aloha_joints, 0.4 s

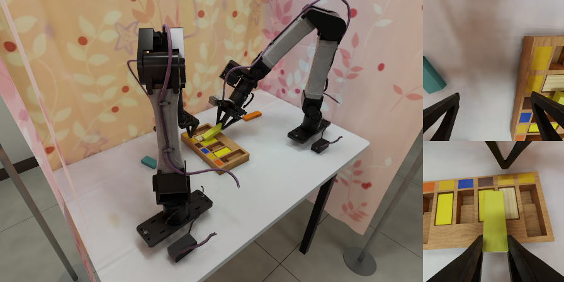R joints 38 89 39 -10 -28 -35, 212 -45 72, 7 64 -77, 99 -15 -4, 28. L joints -36 102 64 -50 1 -32, 250 123 60, 0 -3 -100, -6 -100 3, 90. Camera -397 533 608, 61 -53 -59, -66 -75 0
[-0.625, 1.785, 1.119, -0.881, 0.025, -0.563, 1.00, 0.661, 1.549, 0.673, -0.167, -0.485, -0.608, 0.31]

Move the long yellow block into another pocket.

[-0.615, 1.781, 1.123, -0.879, 0.041, -0.538, 1.00, 0.543, 1.686, 0.792, -0.125, -0.642, -0.751, 0.19]
